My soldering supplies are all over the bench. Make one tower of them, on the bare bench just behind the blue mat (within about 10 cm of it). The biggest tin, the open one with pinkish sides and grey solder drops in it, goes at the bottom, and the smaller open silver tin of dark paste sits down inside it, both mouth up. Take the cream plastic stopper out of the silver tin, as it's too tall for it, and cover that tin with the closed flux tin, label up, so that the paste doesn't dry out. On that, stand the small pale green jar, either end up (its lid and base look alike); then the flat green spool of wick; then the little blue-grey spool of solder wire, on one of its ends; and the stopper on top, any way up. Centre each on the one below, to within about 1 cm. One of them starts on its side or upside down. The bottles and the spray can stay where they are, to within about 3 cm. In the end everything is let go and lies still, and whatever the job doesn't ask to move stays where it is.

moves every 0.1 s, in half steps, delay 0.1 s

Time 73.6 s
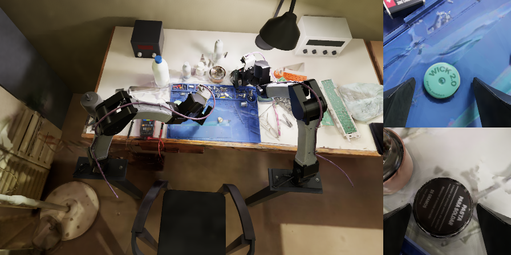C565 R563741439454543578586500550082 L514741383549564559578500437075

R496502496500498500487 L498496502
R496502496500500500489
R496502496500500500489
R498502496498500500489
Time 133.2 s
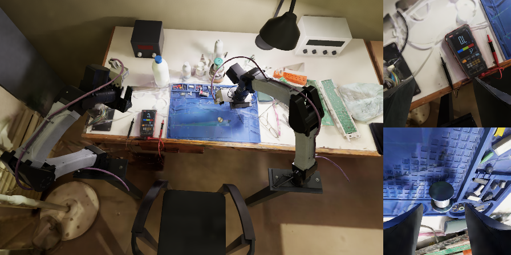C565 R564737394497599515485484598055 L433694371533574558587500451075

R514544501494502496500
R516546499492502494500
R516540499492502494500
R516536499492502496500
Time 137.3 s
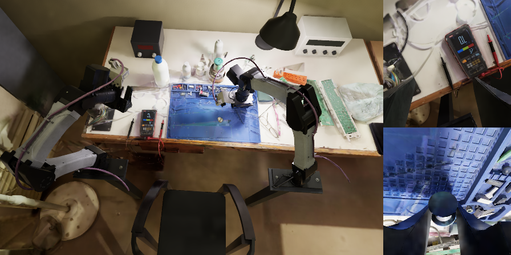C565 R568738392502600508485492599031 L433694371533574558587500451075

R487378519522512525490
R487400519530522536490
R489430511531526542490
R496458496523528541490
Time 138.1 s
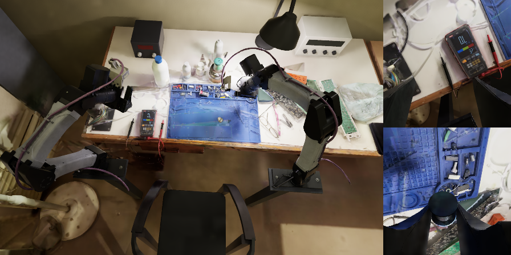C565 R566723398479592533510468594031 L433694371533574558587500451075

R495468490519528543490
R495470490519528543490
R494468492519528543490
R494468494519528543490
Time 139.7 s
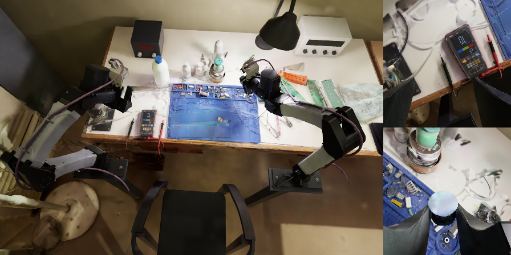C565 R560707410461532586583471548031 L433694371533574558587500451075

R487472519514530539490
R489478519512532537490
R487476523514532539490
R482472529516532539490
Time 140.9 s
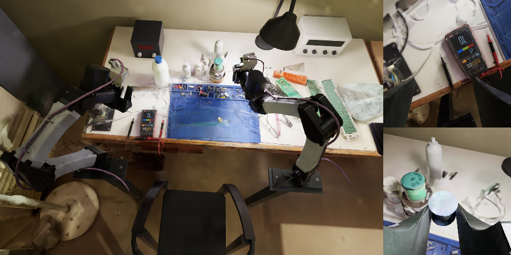C565 R553703424482506598598496519031 L433694371533574558587500451075

R475468512509502511490
R478468505509502511490
R482468501509502509490
R484468497509500509490
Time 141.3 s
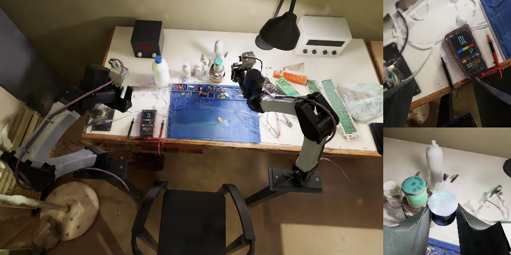C565 R552703426483505598598497518031 L433694371533574558587500451075

R484468497509500509490
R484468497506500508490
R484470497506500508490
R484470497506500508490
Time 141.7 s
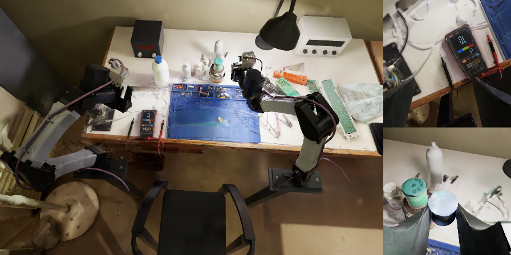C565 R552702426483504598599497517031 L433694371533574558587500451075

R484472497506500508490
R484472497506500508490
R484472495506498508490
R484472495506498508490
R484472495506498508490
R484472495506498508490
R484472495506498508490
R486474497504500508490
R492478498504500506490
R498482500
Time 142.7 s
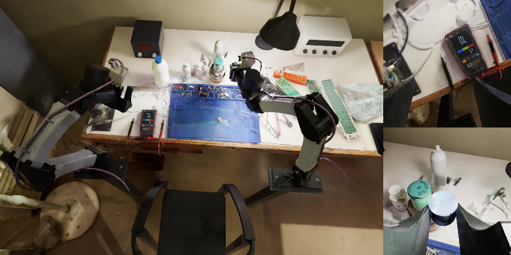C565 R550701426482503598598499518031 L433694371533574558587500451075

R502486500
R502486500
R502486500
R502486500
R502486500
R502488500
R502488500
R502488500
R500488500
R500490500
R500490500
R500490500
R500490500
R500490500
R500492500
R500492498
R502492498
R502492500
R500492498
R500492498
R502492498
R487498513
R472504528
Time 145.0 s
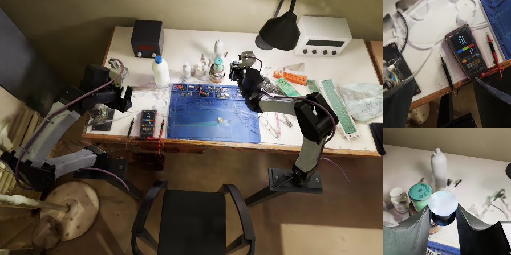C565 R550699426483501598598500517031 L433694371533574558587500451075

R458514541502500502490
R453540543
R455548543
R454540541498500498490
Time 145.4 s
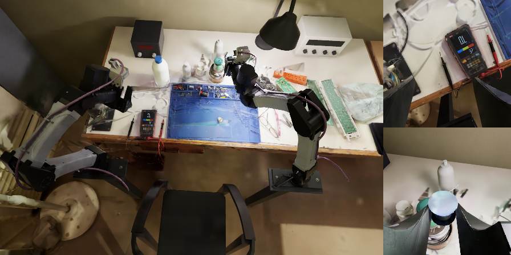C565 R544698433482498598598502518031 L433694371533574558587500451075

R472532526
R473534524
R475534524
R474534526
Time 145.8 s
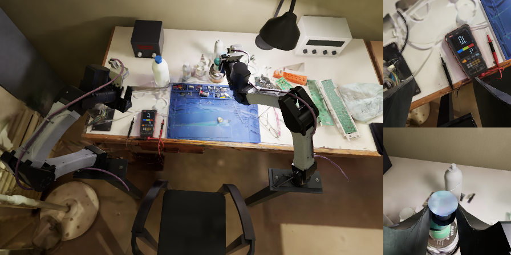C565 R538700438483496598598503518031 L433694371533574558587500451075

R479538517496500496490
R487544509494500494490
R492548504494500494490
R494546502494500494490
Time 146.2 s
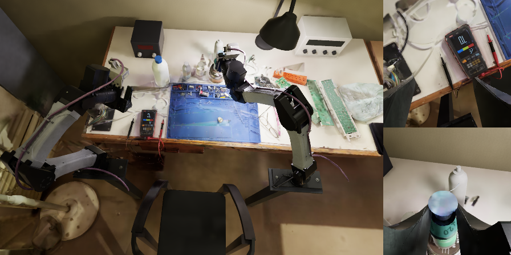C565 R536702441483496598598503517031 L433694371533574558587500451075

R496546502492500494490
R496538502494500494490
R496538502494500494490
R496544502494500494490
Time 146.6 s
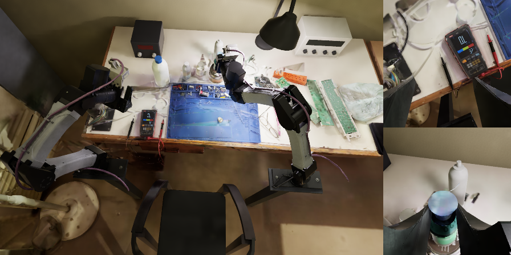C565 R535704441483498598598502517031 L433694371533574558587500451075

R496542500494500494490
R496538500494500494490
R496532500494500494490
R496530500496500496490
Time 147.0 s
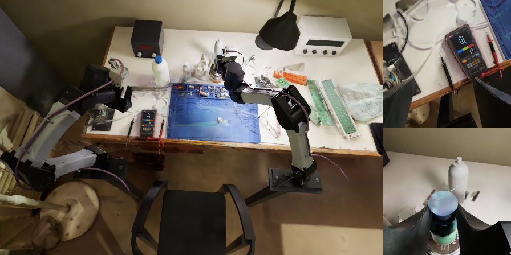C565 R535706441483499599599502517031 L433694371533574558587500451075

R496530500496498496490
R496530500494498494490
R496530500494498494490
R496530500496498496490
R496528500496498496490
R496530500496498496490
R496530500496498496490
R498528500496498496490
R498530500496498496490
R496530500496498496490
R496542498496498496490
R494552498496498496490
R494560498494498494490
R496560496492498492490
R496548496494498494490
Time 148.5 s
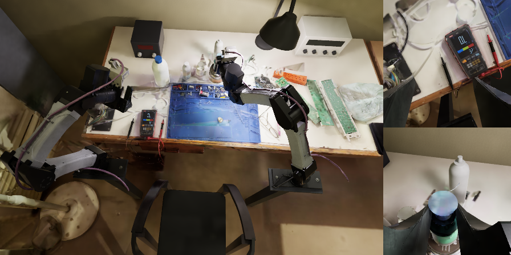C565 R535708441483498599599502517031 L433694371533574558587500451075

R502528498494500494490
R508514502494500494490
R508514502494500494490
R508512502494500494490
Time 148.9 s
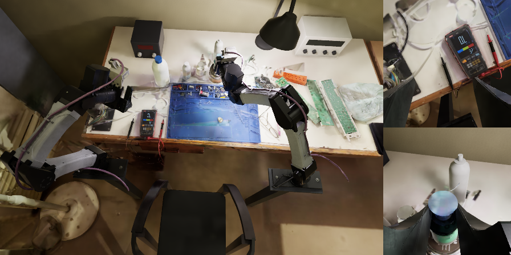C565 R535708442483498599599502517031 L433694371533574558587500451075

R508512500494500494490
R508512500496500496490
R508512500496500496490
R510512499496500496490
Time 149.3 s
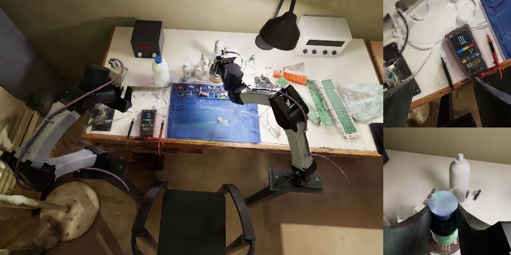C565 R535708442483499599599502517031 L433694371533574558587500451075

R510512499496500496490
R508512500496500496490
R508512500496500496490
R508512500496500496490
R510512499496500496490
R508512500496500496490
R508512500496500496490
R504504496496500496532
R500496494496498496532
R500492494498498496524
R500484496
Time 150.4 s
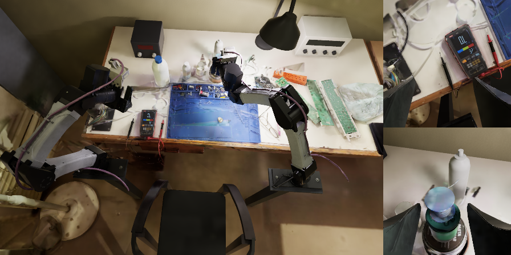C565 R535710441483501599599500517062 L433694371533574558587500451075

R500482496
R500482496
R500482496
R500482496
R500482496
R500486496
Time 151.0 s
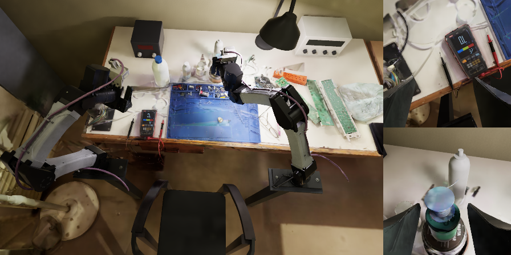C565 R535709441483501599599500517062 L433694371533574558587500451075

R500494498
hold
R500504498
R500506498
R500504498
R500504498
R500504498
R500504498
R500504498
R500504498
R505476478
R507448457
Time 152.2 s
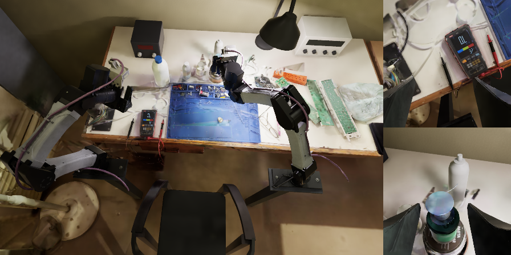C565 R535707441483501599599500517062 L433694371533574558587500451075

R508436433498498500477
R507442421496494500477
R510470427494494496487
R508516429488492495500
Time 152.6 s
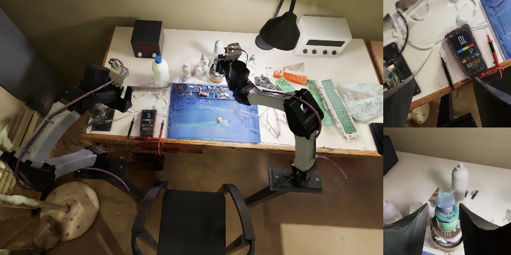C565 R536695431479501598598500521040 L433694371533574558587500451075

R506552430484488493500
R501570424479484491500
R497568422479480491500
R493560418482478495500
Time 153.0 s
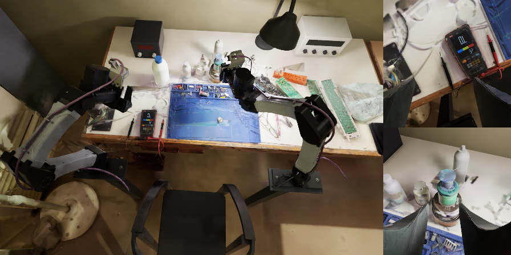C565 R538699419475509596597497526040 L433694371533574558587500451075

R493554418482478495500
R493558418482478495500
R493560418480478495500
R493562416480478495500
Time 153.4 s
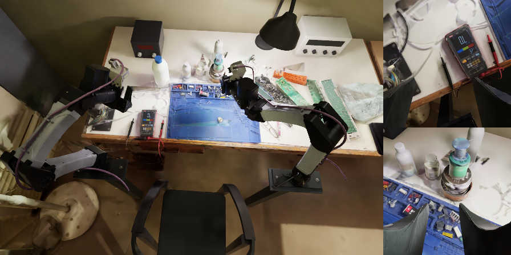C565 R538705406465518592593496536040 L433694371533574558587500451075

R493562416480478495500
R495562416480478495500
R495564416480478493500
R495566416480478493500
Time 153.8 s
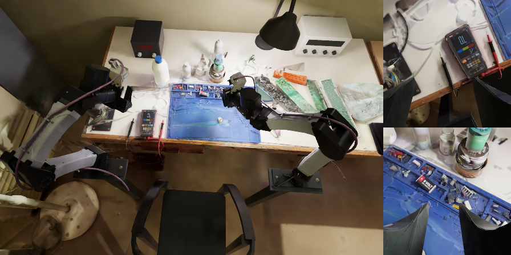C565 R538711392456528586589496546040 L433694371533574558587500451075

R495564418480478493500
R498562426482482495500
R498552442484486497500
R497554458486490497500
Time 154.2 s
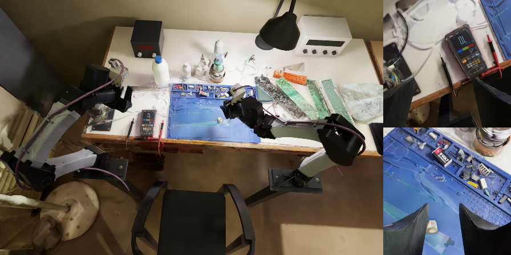C565 R538718381449536578583497556040 L433694371533574558587500451075

R498554470488492497500
R499556476490494497500
R497554480492494496500
R497556480490496497500
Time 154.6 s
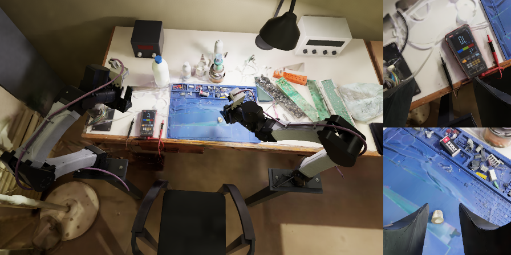C565 R538721377446537575581499559040 L433694371533574558587500451075

R499562482490496495500
R501564482490496493500
R501562482490496493500
R501560482490496493500
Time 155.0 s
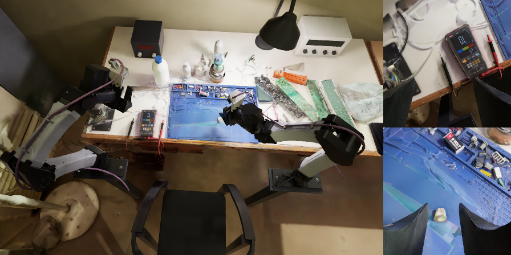C565 R537724376445538574580499560040 L433694371533574558587500451075

R501554486490498495500
R501550488490498495500
R501546488492498494500
R501544488492498494500
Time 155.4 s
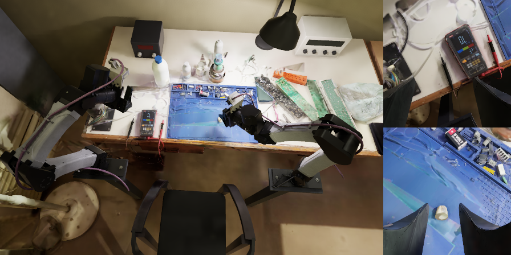C565 R537725375444538574580500561040 L433694371533574558587500451075

R503544490492498494500
R503544490492500492500
R503544490492500492500
R503544490492500494500
R506544492492500494500
R506544492490500495500
R506544492492500492500
R506544492492500494500
R506544492492500492500
R500500500500500500500
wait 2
R500506500
